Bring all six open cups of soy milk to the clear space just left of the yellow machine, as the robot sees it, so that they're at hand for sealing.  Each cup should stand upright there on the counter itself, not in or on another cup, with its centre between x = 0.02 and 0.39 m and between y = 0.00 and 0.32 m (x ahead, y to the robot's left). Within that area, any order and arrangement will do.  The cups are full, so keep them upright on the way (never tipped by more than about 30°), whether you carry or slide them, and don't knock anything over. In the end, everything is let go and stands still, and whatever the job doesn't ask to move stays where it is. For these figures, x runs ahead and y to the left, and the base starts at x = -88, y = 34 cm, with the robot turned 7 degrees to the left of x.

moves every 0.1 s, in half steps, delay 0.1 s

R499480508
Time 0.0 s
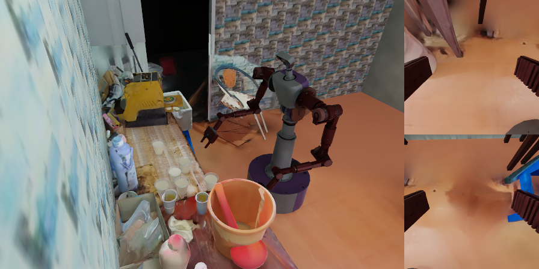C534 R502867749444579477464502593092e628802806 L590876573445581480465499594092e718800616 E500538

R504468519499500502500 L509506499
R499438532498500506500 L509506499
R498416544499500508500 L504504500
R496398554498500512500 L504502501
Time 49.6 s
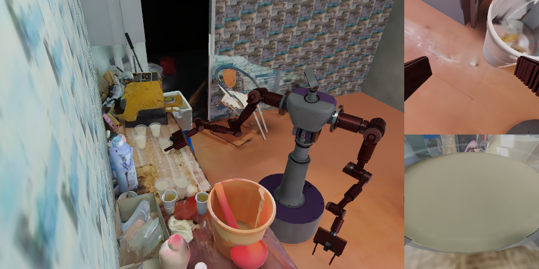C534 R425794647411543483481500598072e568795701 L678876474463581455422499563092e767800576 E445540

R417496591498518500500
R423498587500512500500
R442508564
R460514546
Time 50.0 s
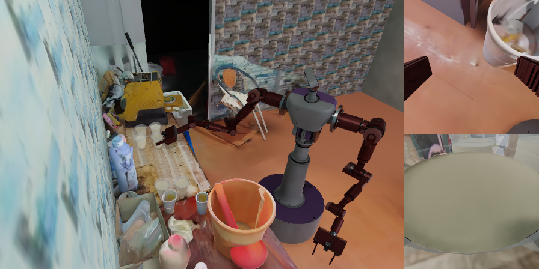C534 R409795665410543492491501600072e560791701 L678876474463581455422499563092e767800576 E445540

R481516521
R494516506
R500510500
hold
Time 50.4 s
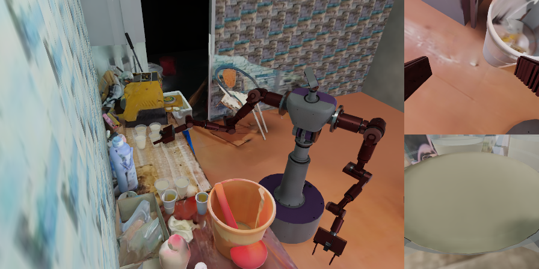C534 R407796667410542491491501600072e558790703 L678876474463581455422499563092e767800576 E445540

hold
hold
R500500500500500500520
R500500500500500500520
R500502500500500500506
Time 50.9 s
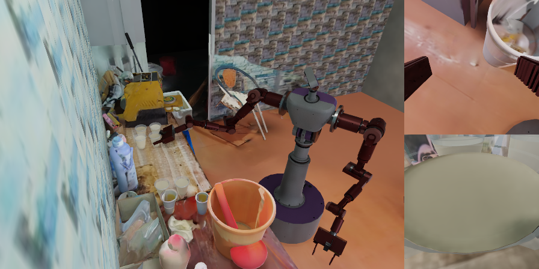C534 R407796667410542491491501600092e559790703 L678876474463581455422499563092e767800576 E445540

hold
R520488501
R538474503
R566456505
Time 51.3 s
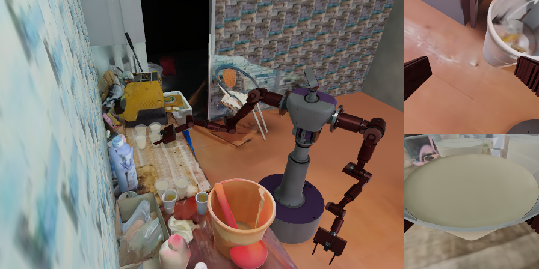C534 R410793667409541491491501600092e562791705 L678876474463581455422499563092e767800576 E445540

R590442509
R600438504500496500500
R604434496500492500500
R591458461502488500500
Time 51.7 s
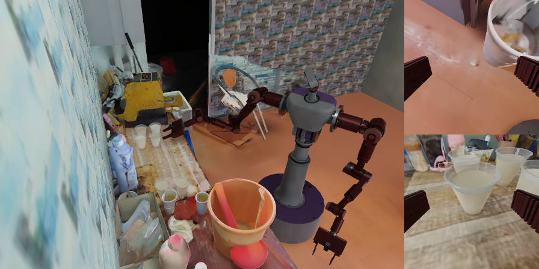C534 R431780668410541489488501599092e570793710 L678876474463581455422499563092e767800576 E445540

R575478425502486500500
R566492393500482500500
R561498375498478500500
R559502371500474500500
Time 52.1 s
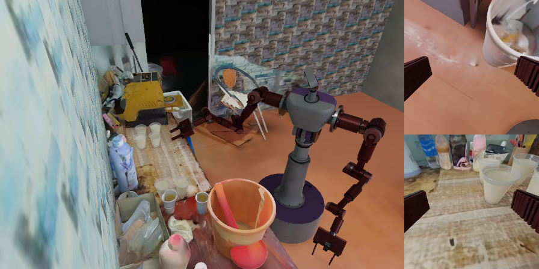C534 R445777649412541478476500597092e575795709 L678876474463581455422499563092e767800576 E445540

R559500375500474500500
R559500373500474500500
R557500374500472500500
R559500371500470500500
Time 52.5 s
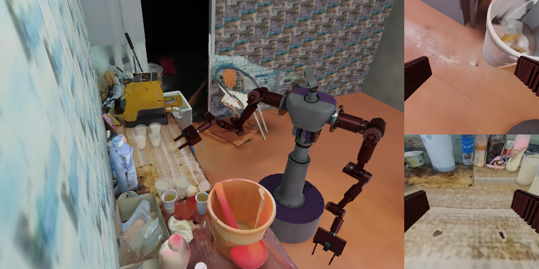C534 R456777625417541463459500591092e575797704 L678876474463581455422499563092e767800576 E445540

R559500371500472500500
R557498376500474500500
R561498371498474500500
R559498375498476500500
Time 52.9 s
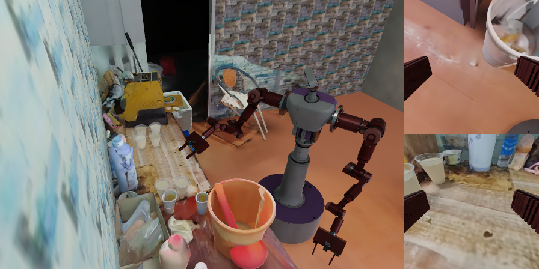C534 R471777594428541445439500579092e572797695 L678876474463581455422499563092e767800576 E445540

R559500371500476500500
R555498382500482500500
R553498386500484500500
R539498416500488500500
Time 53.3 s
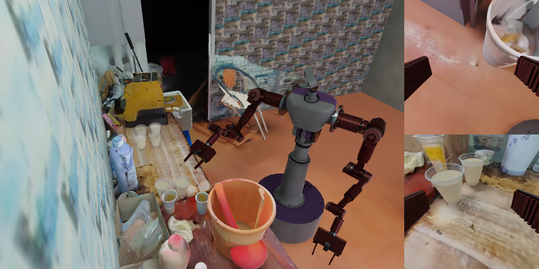C534 R481777571436541435429500571092e571798684 L678876474463581455422499563092e767800576 E445540

R528498441500494500500
R513500471
R504498492
hold
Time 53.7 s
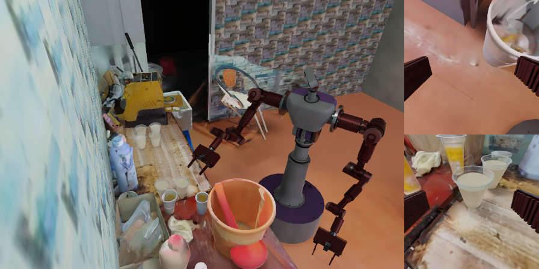C534 R487777560439542432426500567092e571798676 L678876474463581455422499563092e767800576 E445540

hold
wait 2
R484514491
R469526479
R457538464
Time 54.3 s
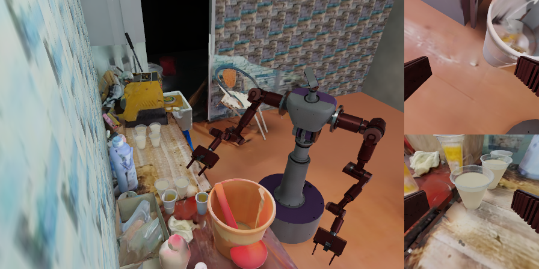C534 R483780558439542433426500568092e570797674 L678876474463581455422499563092e767800576 E445540

R448548452
R448550446
R450550442
R458542452
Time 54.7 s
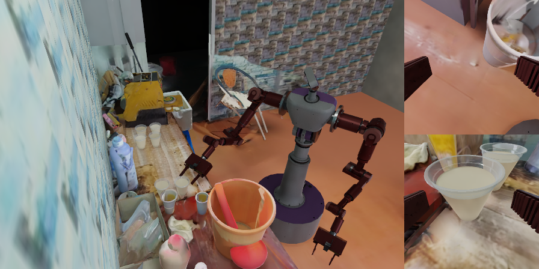C534 R472791547439542433426500568092e566795669 L678876474463581455422499563092e767800576 E445540

R466534461
R479522473498498500495
R487512482498498500495
R494506492500500500493
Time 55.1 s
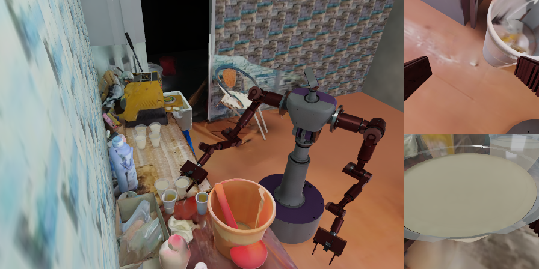C534 R467796541439541432426501567088e564793664 L678876474463581455422499563092e767800576 E445540

R498502498500500500493
R500500500500500500493
R500500500500500500493
R502502500500500500493
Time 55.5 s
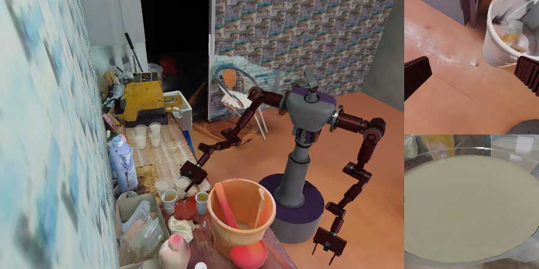C534 R467796541439541432426501567078e563793664 L678876474463581455422499563092e767800576 E445540

R500502500500500500493
R500500500500500500493
R500500500500500500493
R500494500502500500495
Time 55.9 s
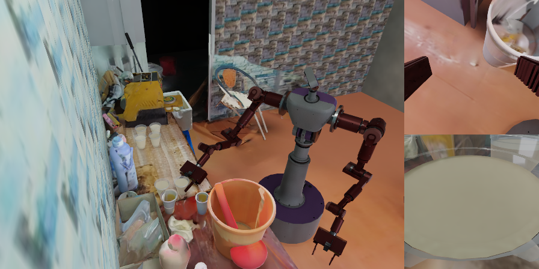C534 R467796541439541432426501567073e563793664 L678876474463581455422499563092e767800576 E445540

R500488500502500500495
R500482500500500500507
R502474500
R500482498
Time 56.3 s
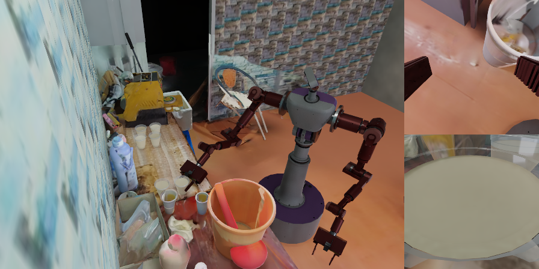C534 R467793541440542432426500567073e563792663 L678876474463581455422499563092e767800576 E445540

R500494498
hold
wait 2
R495498518
R492500538
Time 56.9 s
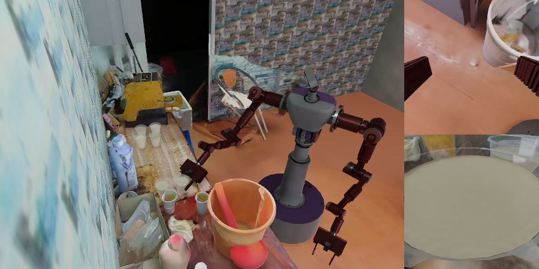C534 R467792541440542432425501566073e562792665 L678876474463581455422499563092e767800576 E445540

R485502569500502500500
R479502589500506500500
R474502609500510500500
R471500625500512500500
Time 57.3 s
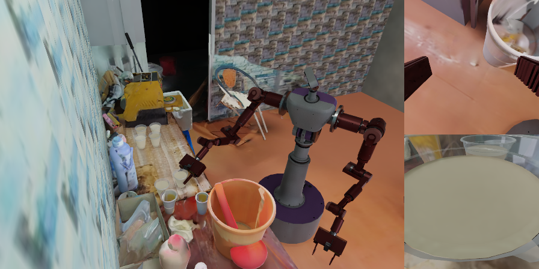C534 R464792556438542434427500569073e562794675 L678876474463581455422499562092e767800576 E445540

R471506627502512500500
R471502629502514500500
R473506627500516500500
R469502629500518500500
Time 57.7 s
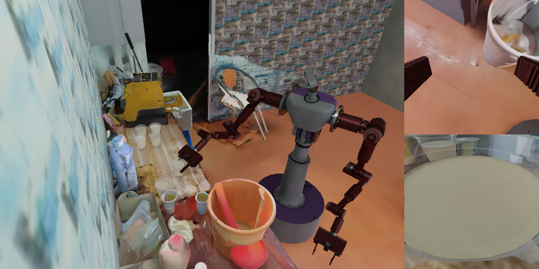C534 R457792583431542440435500576073e565795692 L678876474463581455422499563092e767800576 E445540

R471502627500520500500
R471500627500520500500
R471500629500520500500
R471502627502520500500
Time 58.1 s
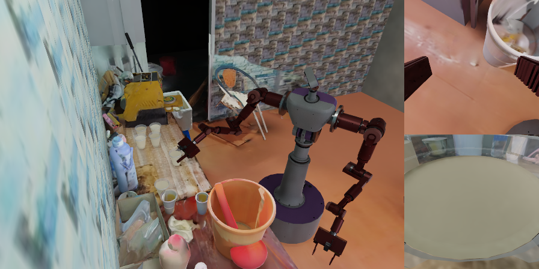C534 R450792614423542452448501585073e571795708 L678876474463581455422499563092e767800576 E445540

R471502627502520500500
R471502627500520500500
R473502629500520500500
R473500629500520500500
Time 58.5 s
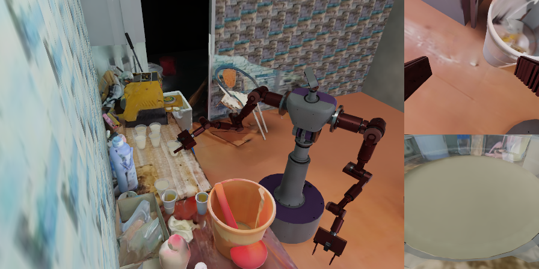C534 R444792641416542465461500592073e576792719 L678876474463581455422499563092e767800576 E445540

R471500627500518500500
R473502625500518500500
R471500629500518500500
R471500629500516500500
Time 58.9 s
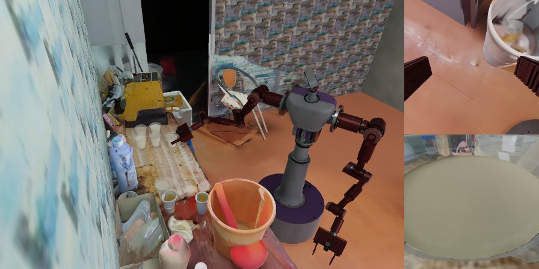C534 R438792665413542475473501596073e580789727 L678876474463581455422499563092e767800576 E445540

R471500627500514500500
R473500627502512498500
R476502617502508498500
R474502611500506500500
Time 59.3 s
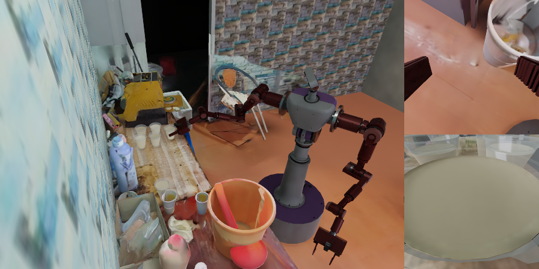C534 R432793694411543484483501598073e582783738 L678876474463581455422499562092e767800576 E445540

R481512583
R490520556
R495518528
R498516508
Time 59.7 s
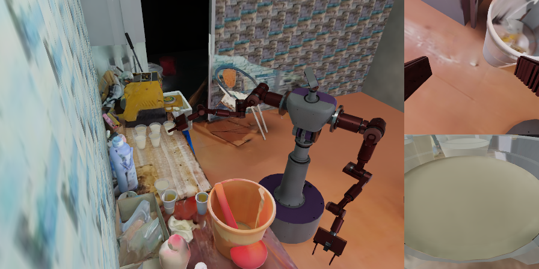C534 R429795708411542485484501599073e584778745 L678876474463581455422499563092e767800576 E445540

R500510502
hold
hold
hold
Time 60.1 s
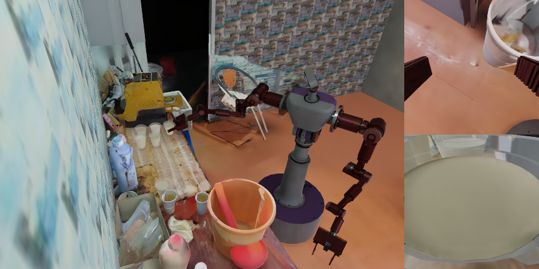C534 R429796708410542485484501599073e584778745 L678876474463581455422499563092e767800576 E445540

R500502500500500500519
R500502500500500500519
R500500500500500500507
hold
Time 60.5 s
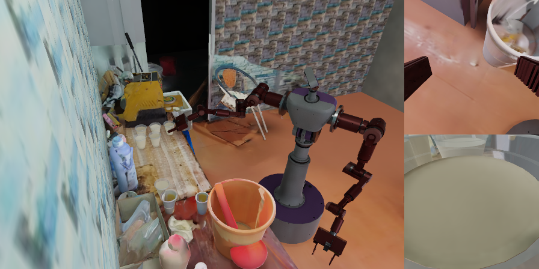C534 R429796708410542485484501599091e585778746 L678876474463581455422499563092e767800576 E445540

R518488503
R536478507
R565458513
R587444515
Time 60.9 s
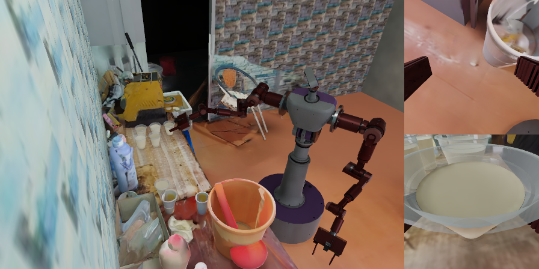C534 R434792708410541485484500599091e589777747 L678876474463581455422499563092e767800576 E445540

R595440514
R597440512500498500500
R569458477500494500500
R546474444502494500500
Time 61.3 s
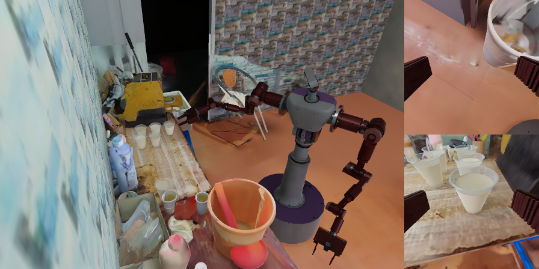C534 R455778709410541484482500598091e602775750 L678876474463581455422499563092e767800576 E445540

R522486405500492500500
R507496376500490500500
R498498364500486500500
R498496362500484500500
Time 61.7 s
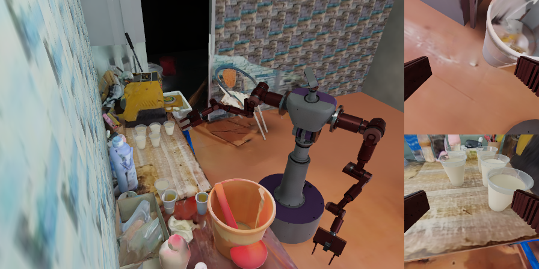C534 R458777685412542477475500597091e598780745 L678876474463581455422499563092e767800575 E445540

R498498362500484502500
R498498362500484502500
R500496364500484500500
R500496362500484500500
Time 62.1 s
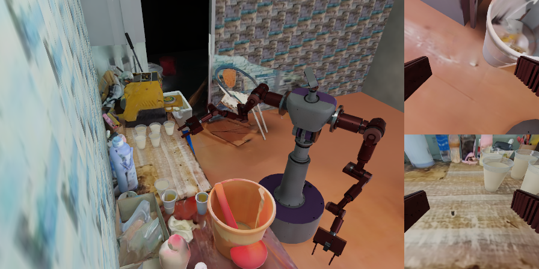C534 R458777656415542467463500593091e585786734 L678876474463581455422499563092e767800576 E445540

R500498362500482500500
R498496360498482500500
R498496362498484502500
R500496362500484502500
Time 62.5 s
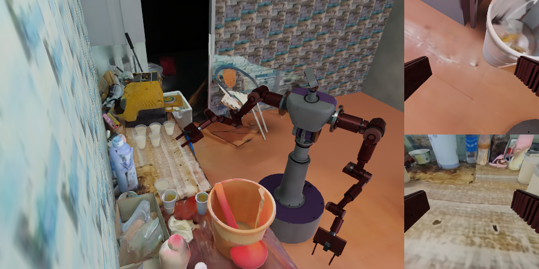C534 R458777630420541457453501588091e573790721 L678876474463581455422499563092e767800576 E445540

R500496362500482500500
R500496362500482500500
R500496364500486500500
R500498364498486500500
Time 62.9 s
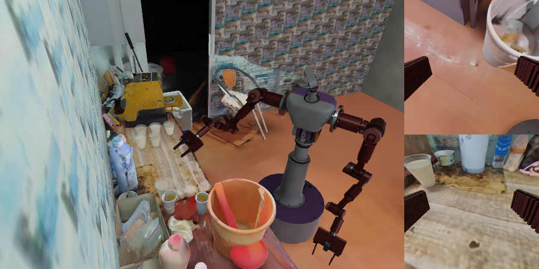C534 R458777597426542447442500581091e561792700 L678876474463581455422499563092e767800576 E445540

R502496360498486500500
R500500366500488500500
R501496372500490502500
R501496382500492500500
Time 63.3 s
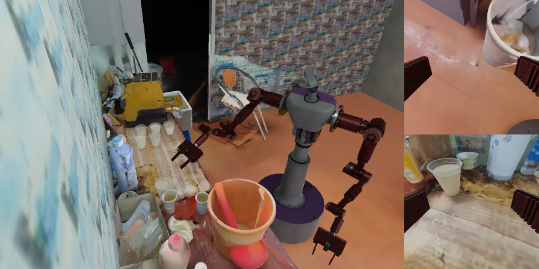C534 R458778569431542441435500576091e556791681 L678876474463581455422499563092e767800576 E445540

R502496410500494500500
R501496436500496500500
R501498468
R500498492
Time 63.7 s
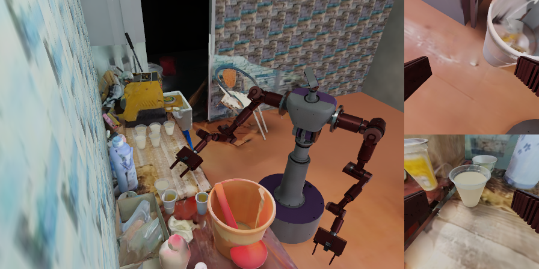C534 R459777555433542438432500574091e554789669 L678876474463581455422499562092e767800576 E445540

hold
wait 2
R484512491
R469524479
R455538466498498500500
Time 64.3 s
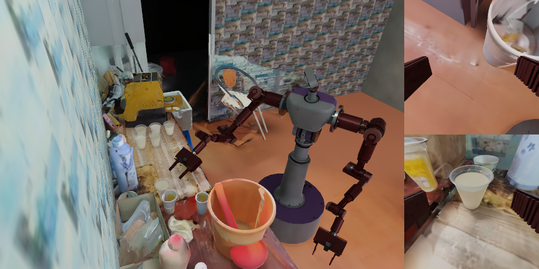C534 R455780552433542438432500574091e553788666 L679876474463581455422499562092e767800576 E445540

R444548454
R442554450
R446548448
R456540458
